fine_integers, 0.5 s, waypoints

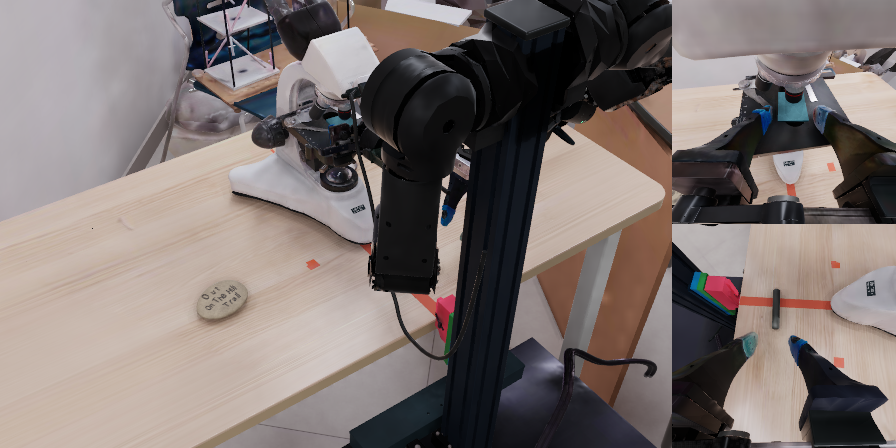R 171 -92 71, -4 71 -70, 100 5 0, 40. L 347 -9 200, 94 -16 -29, -17 -99 0, 52. Camera -564 646 953, 63 -43 -65, -57 -82 0
17133,-9248,7116,-17040,-17886,-7109,4020,34742,-886,19950,24363,-2044,18112,5155

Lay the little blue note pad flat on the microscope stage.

17139,-9244,7135,-17023,-17871,-7075,4024,30585,532,21445,23745,-3336,17620,5204
